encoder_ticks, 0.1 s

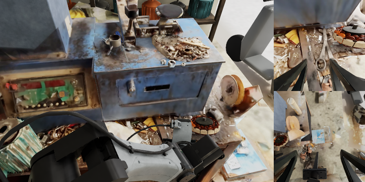R joints -13 76 98 -84 -6 -11, 270 -444 306, 48 -1 -88, -2 -100 0, 98. L joints -72 117 71 -12 -39 -50, 241 -8 43, 73 -20 -66, -21 -97 6, 52. Camera -61 175 634, 69 -10 -72, -14 -99 1
1899,2908,3163,1092,1982,1926,98,1225,3378,2853,1915,1603,1481,52

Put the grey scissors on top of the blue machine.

1899,2908,3163,1092,1982,1926,98,1221,3385,2876,1918,1589,1476,51
